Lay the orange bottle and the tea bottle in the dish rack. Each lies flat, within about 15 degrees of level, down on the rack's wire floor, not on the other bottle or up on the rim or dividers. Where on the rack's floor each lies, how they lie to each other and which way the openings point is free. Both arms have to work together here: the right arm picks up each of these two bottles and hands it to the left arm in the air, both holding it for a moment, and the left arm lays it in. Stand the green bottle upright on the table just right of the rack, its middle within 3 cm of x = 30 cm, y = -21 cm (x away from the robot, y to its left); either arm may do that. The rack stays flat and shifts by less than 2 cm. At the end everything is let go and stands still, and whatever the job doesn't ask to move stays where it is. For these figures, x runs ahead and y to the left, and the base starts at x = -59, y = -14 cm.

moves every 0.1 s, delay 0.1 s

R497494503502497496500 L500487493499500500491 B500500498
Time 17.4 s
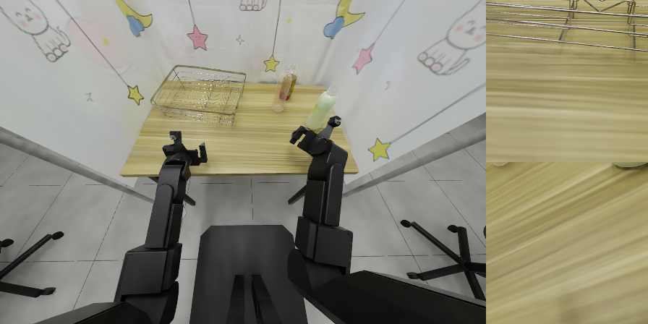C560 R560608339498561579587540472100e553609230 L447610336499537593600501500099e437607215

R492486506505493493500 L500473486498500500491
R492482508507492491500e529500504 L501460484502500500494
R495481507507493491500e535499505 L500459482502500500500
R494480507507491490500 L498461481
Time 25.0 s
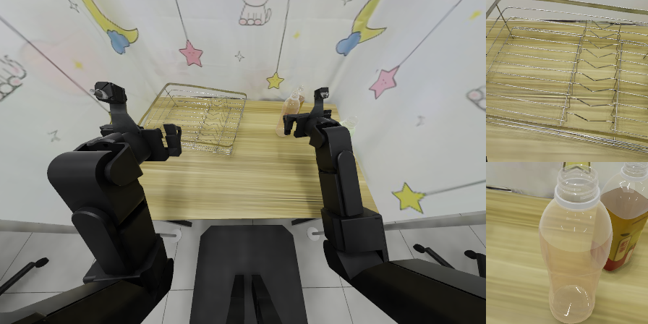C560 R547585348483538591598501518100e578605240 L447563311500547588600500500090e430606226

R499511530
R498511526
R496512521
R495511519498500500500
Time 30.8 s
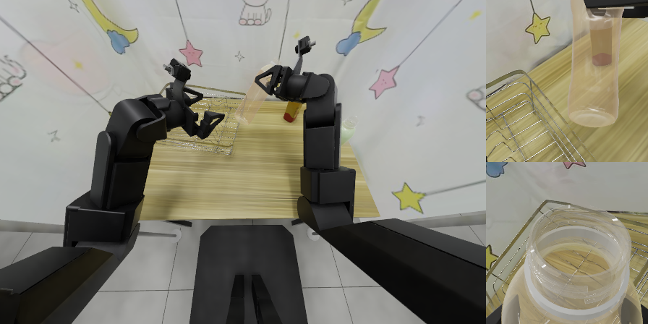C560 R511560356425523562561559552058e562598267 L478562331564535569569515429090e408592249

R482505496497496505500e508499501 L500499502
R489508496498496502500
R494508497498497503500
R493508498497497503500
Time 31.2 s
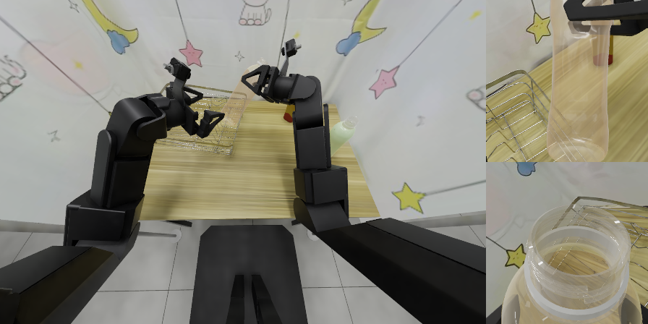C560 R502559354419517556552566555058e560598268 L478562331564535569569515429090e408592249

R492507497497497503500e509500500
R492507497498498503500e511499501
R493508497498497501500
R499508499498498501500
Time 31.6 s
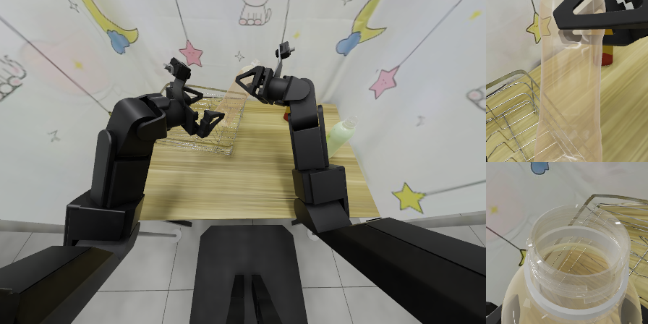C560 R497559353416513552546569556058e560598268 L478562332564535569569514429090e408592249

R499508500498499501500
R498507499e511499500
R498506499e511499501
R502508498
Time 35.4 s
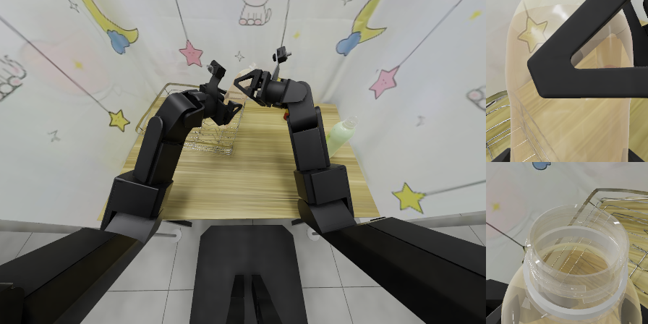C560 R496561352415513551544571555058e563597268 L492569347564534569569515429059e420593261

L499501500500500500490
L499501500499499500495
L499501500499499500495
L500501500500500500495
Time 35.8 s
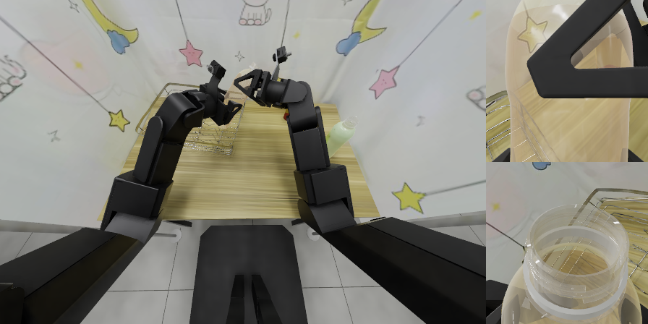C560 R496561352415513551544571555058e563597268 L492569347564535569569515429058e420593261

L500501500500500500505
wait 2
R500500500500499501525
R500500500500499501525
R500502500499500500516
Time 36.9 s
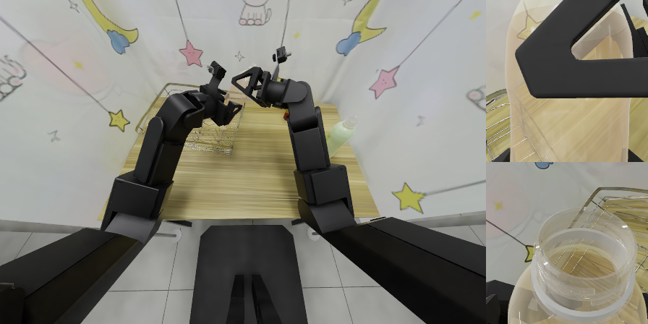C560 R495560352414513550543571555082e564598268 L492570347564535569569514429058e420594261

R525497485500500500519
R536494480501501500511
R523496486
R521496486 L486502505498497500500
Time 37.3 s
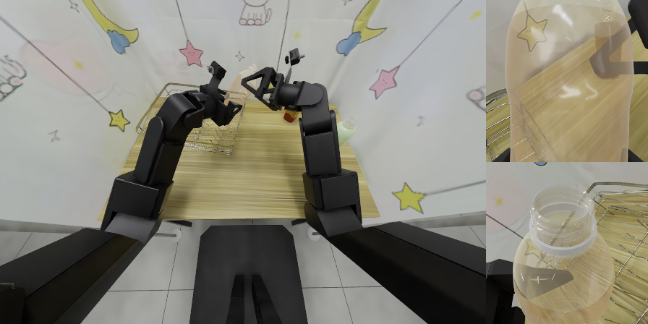C560 R505560348415514550544572554099e568599264 L492570347564535569569514429058e420593261

R524497482501501500500 L471503510497494500500
R534499480501502498500 L460504515496491500500
R522500486 L468505511497493502500
R519499489502504496500 L469505510497494502500
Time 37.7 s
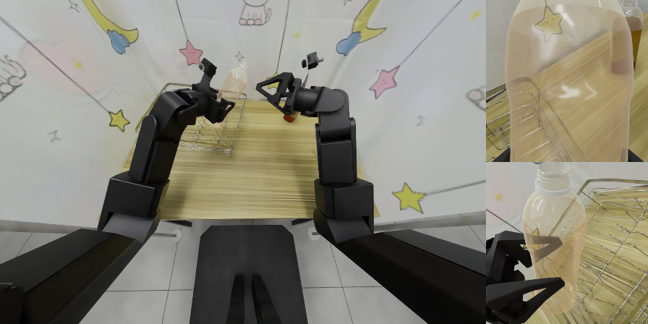C560 R514560343415515551545571554099e574600258 L485570350559537572574511433058e418593260

R520503486503507494500 L466504511496493501500
R528506483503509491500 L455505515496491501500
R519504487502505494500 L466503511498493501500
R518501489503505494500 L468502511497493501500
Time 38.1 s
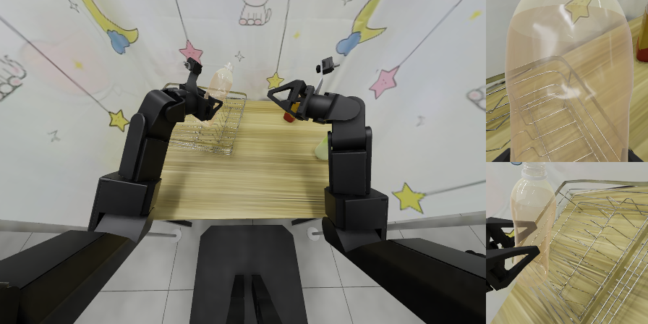C560 R523562339421521558555566551099e580601252 L474573354553541574579508439058e415592259

R522505488502507492500 L466502512496493501500
R528509484502508491500 L456502515496491501500
R518505488502505494500 L465499512498493502500
R518504489502505494500 L467499511498494501500
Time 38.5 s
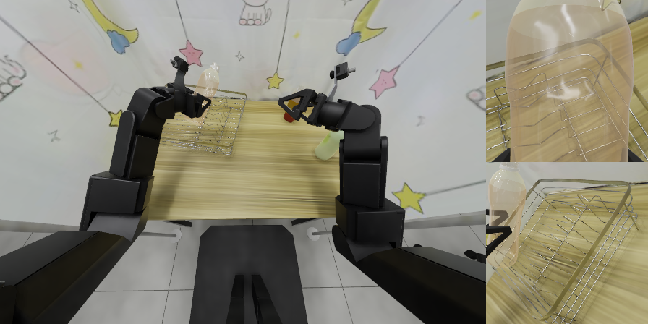C560 R531565335429527565566559547099e585601246 L463575358546545576584505446058e411590259

R522505488503507493500 L465500513498493501500
R529509484503509491500 L454501516497491502500
R518507487501505494500 L465499511498493502500
R516503488502505494500 L466498511497493501500
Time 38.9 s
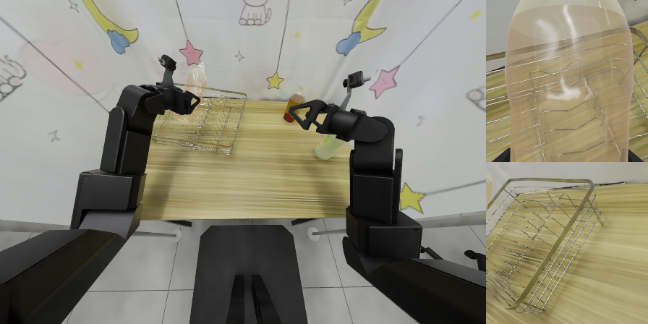C560 R540568331439532572575551541099e590601238 L452576362540549578588504453058e408588259

R521504488503507492500 L464499512497493500500
R527508484503508491500 L455499515497491501500
R518507488501505494500 L464498511498493501500
R517504489501505494500 L467498510498493501500
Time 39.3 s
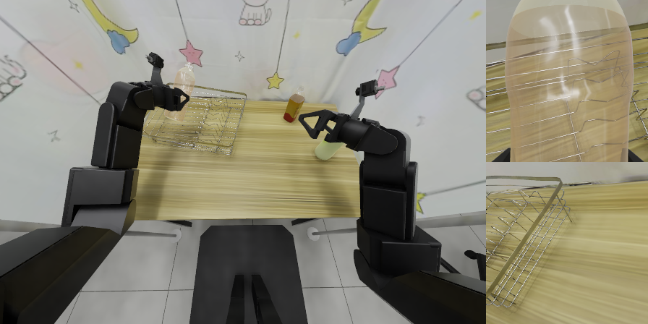C560 R549571327449536578583542535099e594600230 L441578366533553578592502461058e406585260

R522504488503507492500 L464499512497492501500
R528507484503508491500 L455500515496491501500
R517508487501505494500 L464497510498493501500
R518505488501506493500 L466504509496493502500
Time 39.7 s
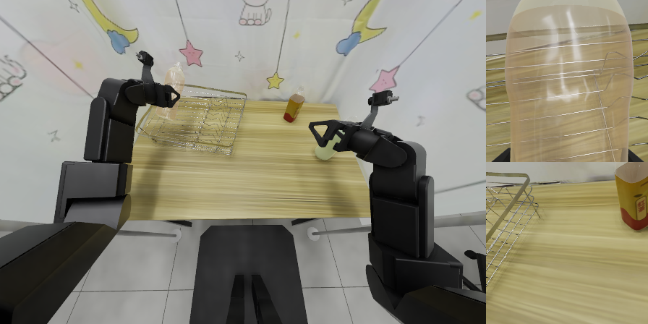C560 R558574323460539583590533528099e597599221 L431579370526556578595500469058e404583262

R524505487503508491500 L466511510494492502500
R526507484502508491500 L462513513493491502500
R527511482501508490500 L471516509490495503500
R529507483503508489500 L478520506487498505500
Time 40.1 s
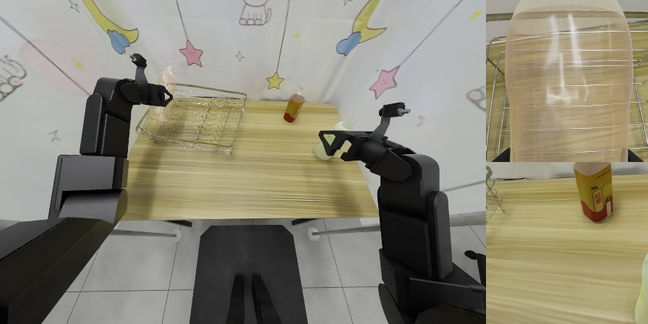C560 R567577319474540588596522518099e599597212 L421584374519563575597498477058e402580264

R526508484501507491500e498495470 L485519504488499505500
R527509485501508491500e494496472 L487524504487499505500
R530509487503511490500 L489530503486499505500
R522512487501508493500 L491525503488499503500
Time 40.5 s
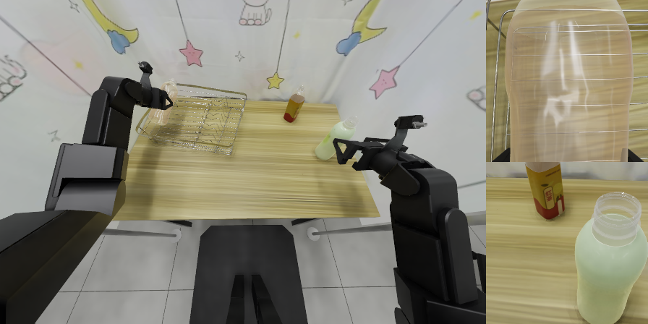C560 R580579314492539592600505507099e600594202 L417594375515577562598499478058e402577269

R509514503500504498500 L494522502491500502500
R505512517 L498519502493500502500
R503514522 L500518502493500502500
R500512519500501501500 L503515502494500501500
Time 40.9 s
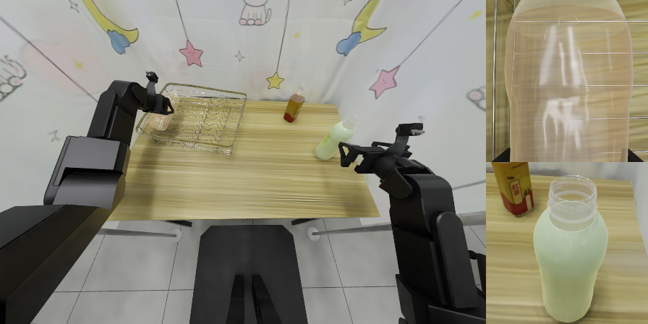C560 R586583315499539592600499501099e600593199 L414603375511585552598499479058e402574272

R499510512 L502508503497500501500
R496505506 L501507502498501501500
R496503502 L500507502
R495502501 L501507502
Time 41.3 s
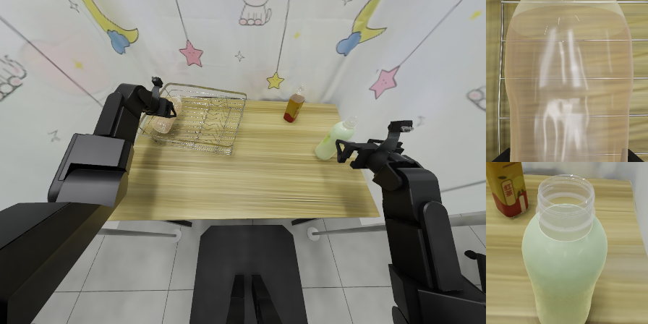C560 R587586319500539592600499500099e600595203 L415608375511587547598499479058e403574274

R495502501 L501506502
R495501501 L502506502499500500500
R496501501 L502507501
R497501501 L502506502
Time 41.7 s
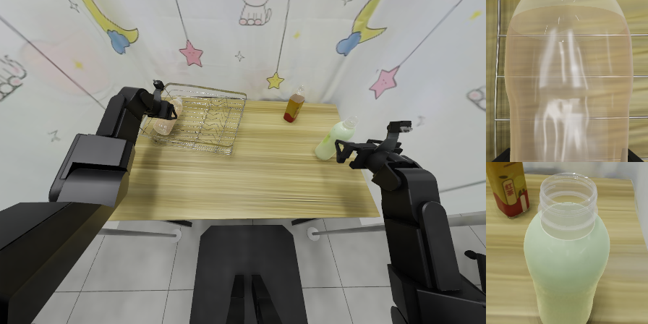C560 R586586319500539592600499500099e599595203 L414611375511588546598499480058e404574274

L502502502
hold
L501499501
L502499501
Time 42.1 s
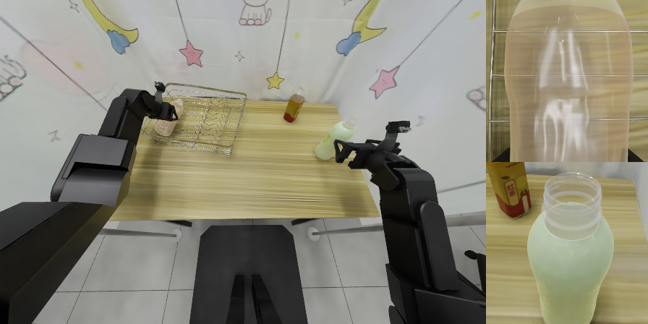C560 R586586319500539592600500500099e599595203 L415613375511588546598499480058e404574275

L501499502
L501499501
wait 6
R501506514 L501499501500501501519
R502511527 L500499501500501501519
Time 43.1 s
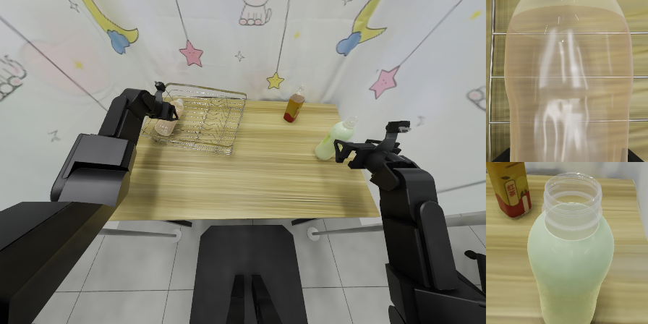C560 R586586320500539592600500500099e599596205 L415613376510588546598499479061e404574275

R503515536 L500500501500500500513
R502517534
R501519532 L499502499
R500513518 L498488493503500499500
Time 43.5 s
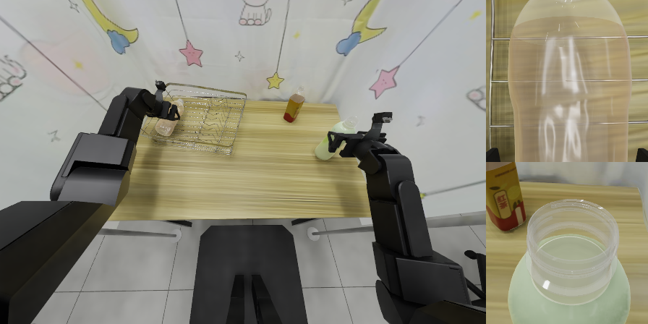C560 R586591333500538593600500500099e598598215 L415612376510588546598500479075e404574275

R501506506 L497474489506500498500
R501502499 L497469488508500499500
R501501498 L490465486510499500500
R501502498 L490462482511499499500
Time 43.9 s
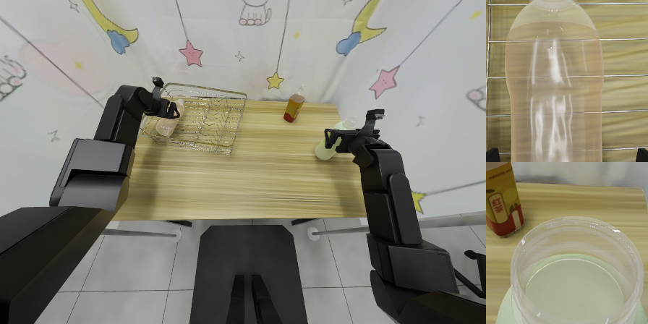C560 R586592337500538593600500500099e598598219 L417605373513585551598498478075e403576271

R501501498 L491462480510500499500
L494462479511500499500
L496461478512499500500
L498464476511500500500e484502472
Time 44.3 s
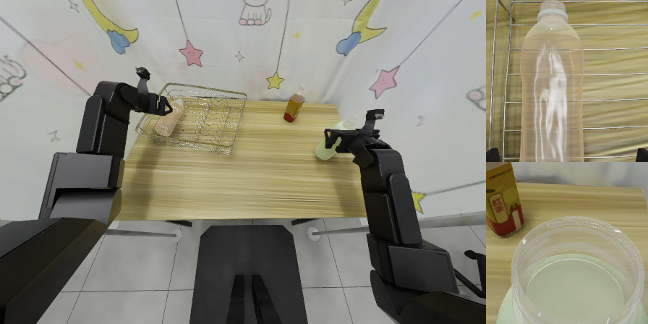C560 R586592337500538592600500500099e598598219 L417593367515577562598498479075e400579263

L498473482508501500500e485498479
L494476485508500502500
L497479486507500500500
L498482485506500500500
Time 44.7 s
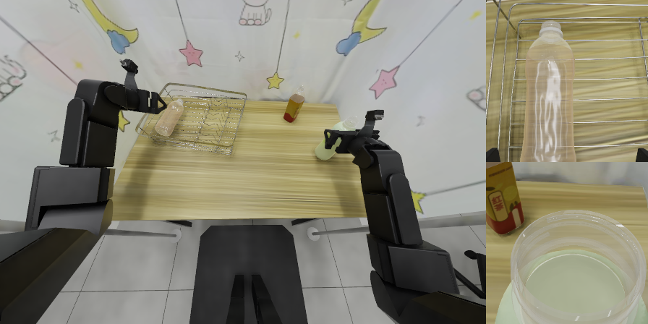C560 R586593336500538592600500500099e598598219 L417584361516570569598498479075e396580256

L495482487505500501500
L495484489504500501500e488494488
L495487491504499501500e488493490
L495489491503500502500
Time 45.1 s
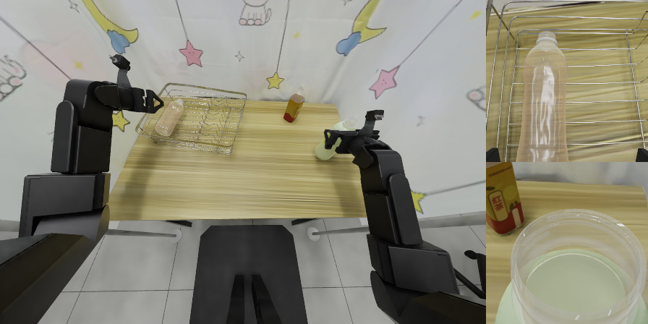C560 R586593336500538592600500500099e598598219 L417578358517566573598498479075e395580253

L499493491
L499492491502501501500
L497491491503500501500
L496493492
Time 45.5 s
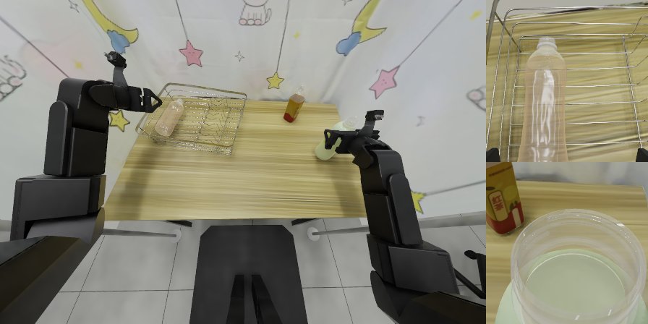C560 R586593336500538592600500500099e598598219 L418576356518564575598498478075e394580251

L495494495
L495495496
L495496496
L495496496
L494495496
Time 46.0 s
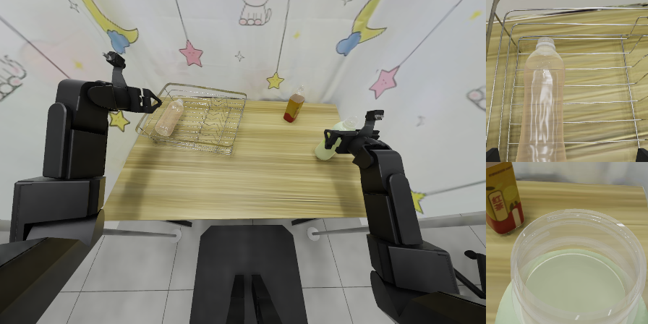C560 R586593336500538592600500500099e598598219 L418576355518564575598498478075e394580250

L496497497
L498499499
hold
hold
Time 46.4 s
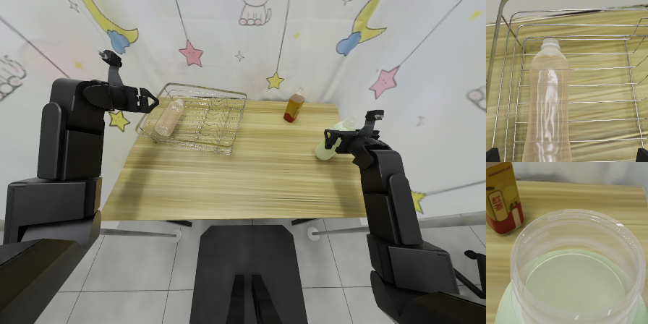C560 R586593336500538592600500500099e598598219 L417575355517563576598499479075e393579249

hold
R500501500500500500495
R500501500500500500495
R500501500500500500490
R499500500500500500490
R499500500500500500490
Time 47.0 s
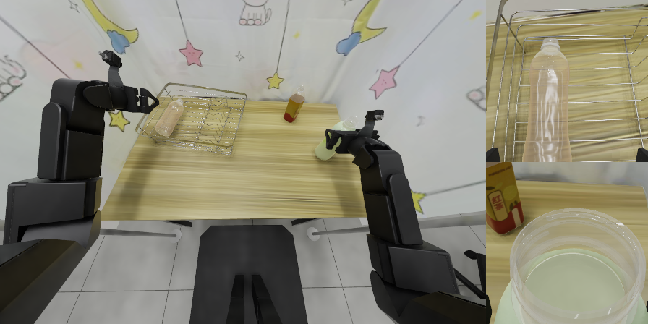C560 R586593336500538592600500500089e598598219 L417575355517563576598499479075e393579249

R500500500500500500490
R500501500500500500490
R500500500500500500490
R500500500500500500490
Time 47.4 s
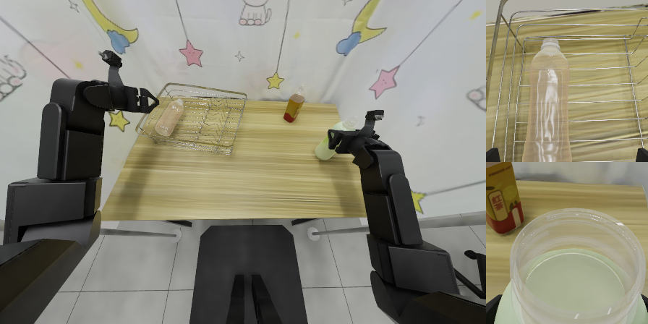C560 R586593336500538592600500500072e598598219 L417575355517563576598499479075e393579249

R500500500500500500490
R500501500500500500490
R500500500500500500490
R500501500500500500495
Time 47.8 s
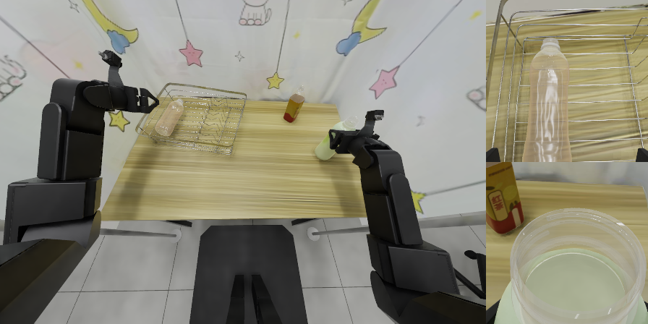C560 R586593336500538592600500500066e598598219 L417575355517563576598499479075e393579249

R500500500500500500495
R492481504500499500495
R485461508500499500505
R474464518503497500500
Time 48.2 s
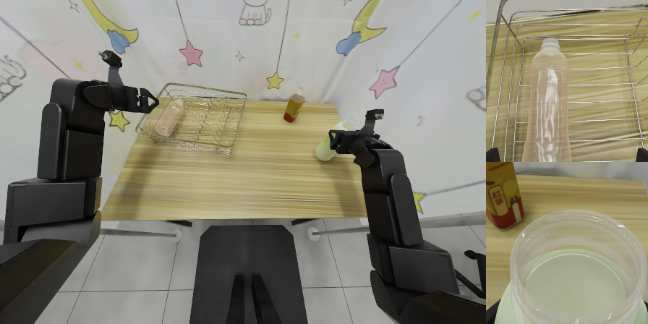C560 R585592336500542591600500500066e597598220 L417575355517563576598499479075e393579249

R467473524506496499500
R463495523501496501500
R473502515500497502500
R477499517501497501500
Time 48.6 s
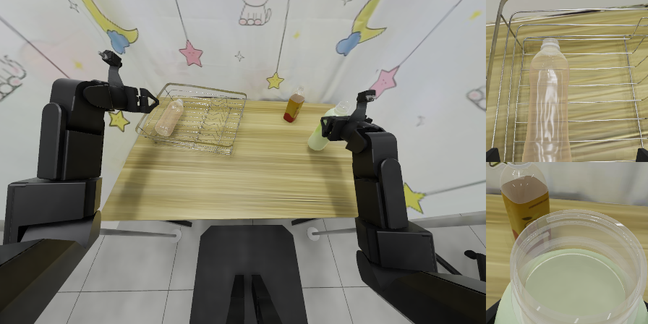C560 R574584343496539592600499505066e594600231 L417575355517563576598499479075e393579249

R475499520500497500500
R464498526500496501500
R474498518
R476500516500498501500
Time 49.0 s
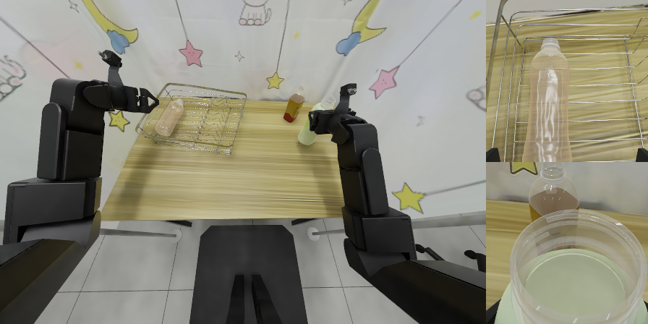C560 R565583350492539592600499509066e589601239 L417575355517563576598499479075e393579249

R474501520500498500500
R463499525500496501500
R474497518501497501500
R476499517501497501500
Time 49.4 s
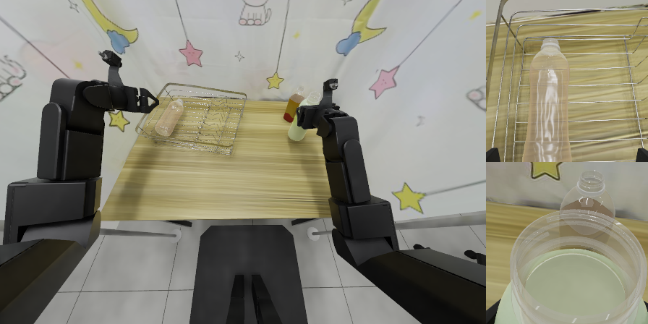C560 R555584356489539591599499512066e584601247 L417575355517563576598499479075e393579249

R473500520500497500500
R463498525500496501500
R473496517
R476499516500498500500
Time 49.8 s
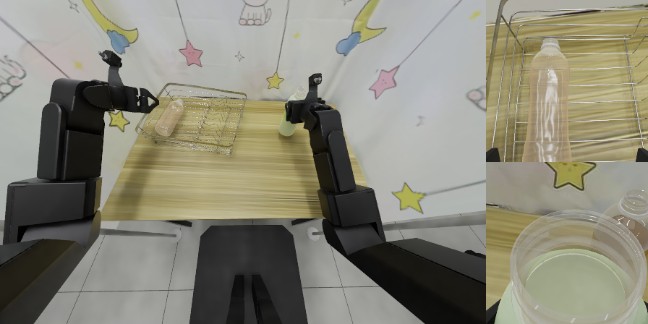C560 R546584363486539591599500515066e579601254 L417575355517563576598499479075e393579249

R473500520500497499500
R462498525500496501500
R474495517
R475498516500497500500
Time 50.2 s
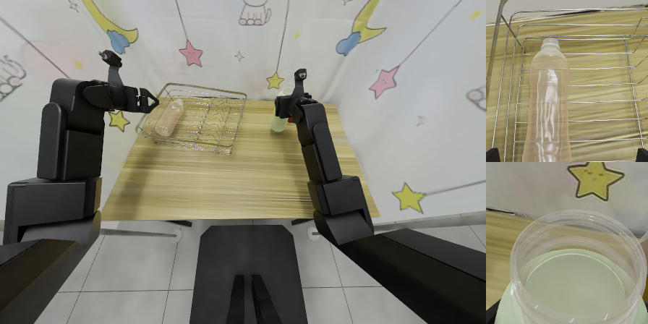C560 R537584369483539590598500518066e573599261 L417575355517563576598499479075e393579249

R473499520500497500500
R464497524501496500500
R471495517501497500500
R480506512
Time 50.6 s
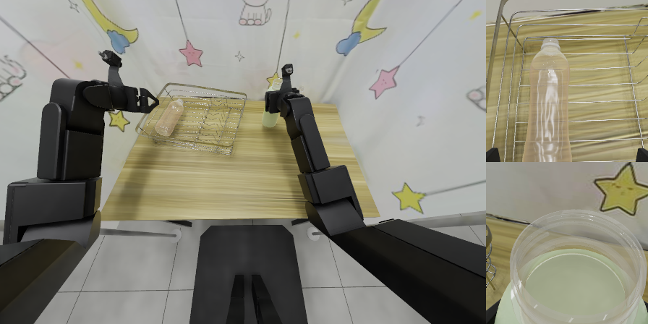C560 R528584376480539590598500522066e568597267 L417575355517563576598499479075e393579249

R484511511500498500500
R482511511
R484506509
R488505506
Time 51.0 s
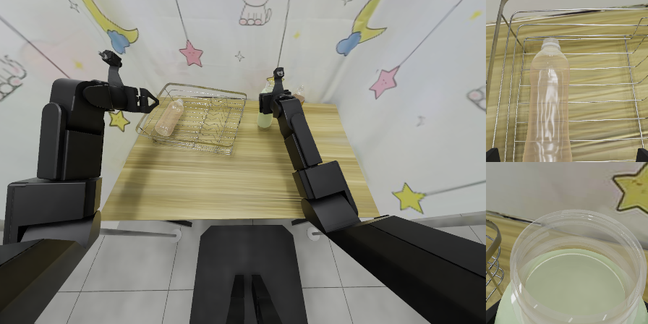C560 R523589379479539590597500523066e565596270 L417575355517563576598499479075e393579249

R492505503e503497505
R495506502e506497504
R496505501
R504505503
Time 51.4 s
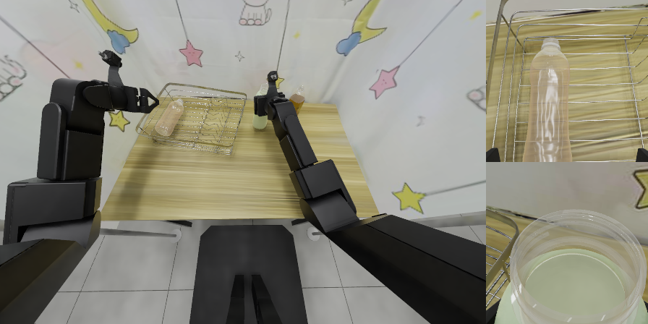C560 R519591379477539589597501525066e564596270 L417575355517563576598499479075e393579249

R505507503
R504508502
R504505502
R503502502
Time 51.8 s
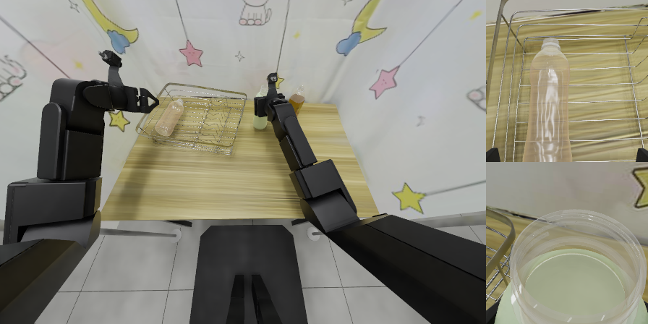C560 R519593380477538590597501525066e565596270 L417575355517563576598499479075e393579249

R503502502
R503502502
R503502502
R503502501
R503503501
R503503501
R503503501
R502503500
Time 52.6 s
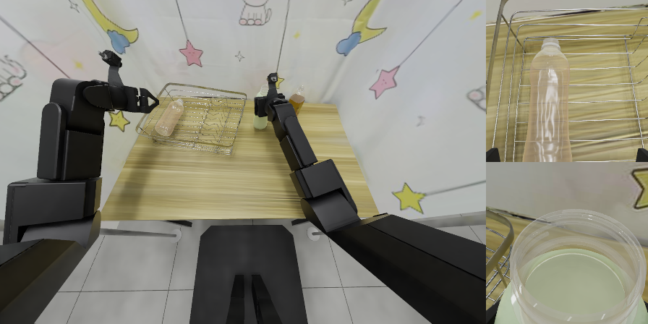C560 R520593380477538590597500525066e565596271 L417575355517563576598499479075e393579249

R501502500
hold
hold
R500501500500500500530
R500501500500500500530
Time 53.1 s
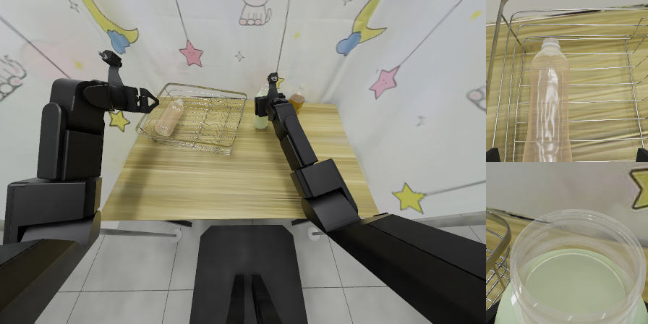C560 R520593380477538590597500524070e565596271 L417575355517563576598499479075e393579249

R500499500500500500521
R497496499
R497495499
R497497499
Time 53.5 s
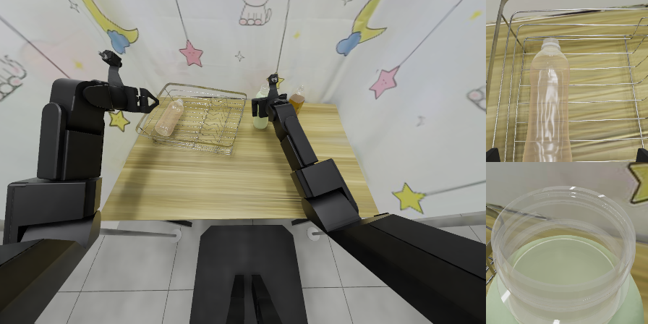C560 R521594380478539589597500524095e566596270 L417575355517563576598499479075e393579249

R498497500
R501492486
R505486473
R508483464
R509489476
R517488481502499499505
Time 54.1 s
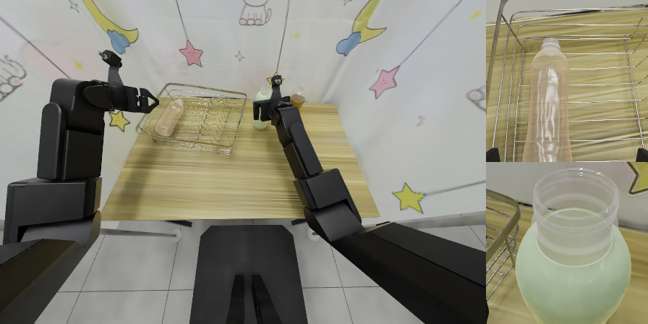C560 R522591371477540589597502525095e568599264 L417575355517563576598499479075e393579249

R525489480501498499505
R534488476502498499500
R540496487501497499500
R540499498501495500500
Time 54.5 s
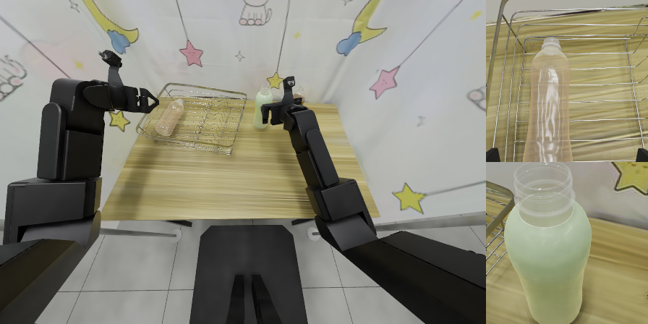C560 R529588363473539588596501529099e576600258 L417575355517563576598499479075e393579249

R547502506501497499500
R535503505
R533506506499499498500
R533505506500495500500
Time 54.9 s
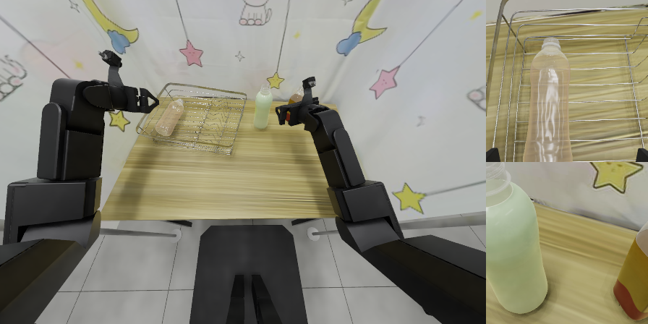C560 R542587363467538586594501535099e589597255 L417575355517563576598499479075e393579249

R547508509499497498500
R541506509
R534503509500499499500
R533502507501495500500
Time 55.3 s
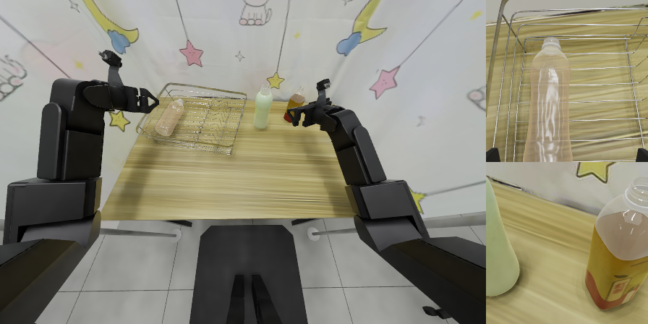C560 R554590365462539584591501541099e599592254 L417575355517563576598499479075e393579249

R545505509499497498500
R541504509
R520505514500500500500
R505507517
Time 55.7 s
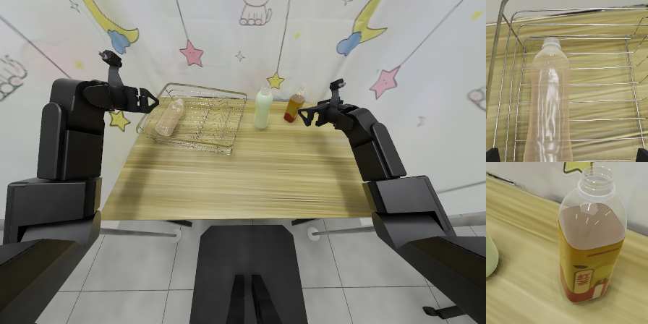C560 R565591367458539582589500546099e606587254 L417575355517563576598499479075e393579249

R503507518
R500506515
R500507511
R498506510
